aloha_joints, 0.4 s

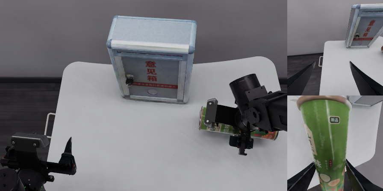R joints 21 100 49 -19 6 -61, 328 -199 63, 30 2 -95, 94 -17 29, 69. L joints -6 8 1 -9 0 1, 240 275 181, 93 -11 -35, -13 -99 -2, 88. Camera -4 -1 845, 48 7 -88, 2 -100 -7
[-0.102, 0.146, 0.010, -0.162, 0.005, 0.022, 1.00, 0.363, 1.744, 0.853, -0.326, 0.099, -1.065, 0.78]

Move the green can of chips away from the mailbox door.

[-0.102, 0.146, 0.010, -0.162, 0.005, 0.022, 1.00, 0.313, 1.763, 0.800, -0.240, 0.066, -1.126, 0.50]
